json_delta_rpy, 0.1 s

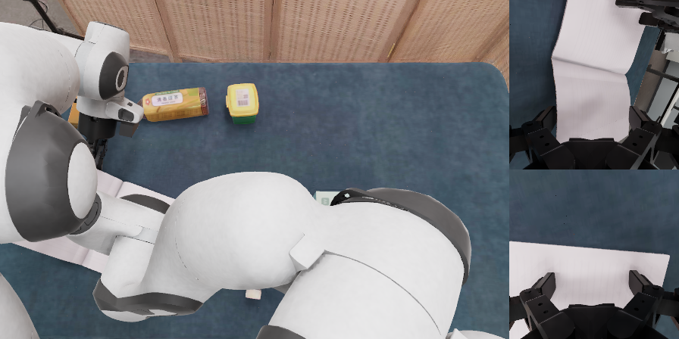R 280 272 9, 0 0 -100, -99 11 0, 85. L 410 404 68, -74 18 -64, -67 -20 72, 85. Camera 178 7 845, 35 4 -93, 11 -99 0

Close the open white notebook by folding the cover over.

{"left": {"position": {"x": 1.6, "y": -3.7, "z": 5.5}, "rotation": {"roll": 3.3, "pitch": -1.1, "yaw": 2.7}, "grip": 0.99}}
